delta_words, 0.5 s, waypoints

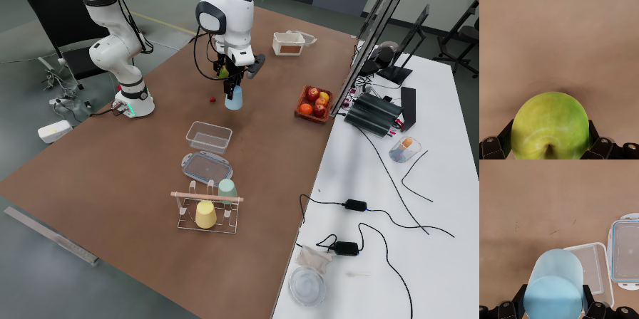R 19 568 758, 0 100 4, -41 3 -91, 64. L -46 830 1310, -1 100 2, -71 1 -71, 78. Camera 863, 6 81 59, 100 -8 0

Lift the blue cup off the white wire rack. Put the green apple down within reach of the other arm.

R left 3 up 1 near 2 tipnear 2 close 39 L up 1 near 12 tipnear 1 ccw 1 tipright 1 close 40
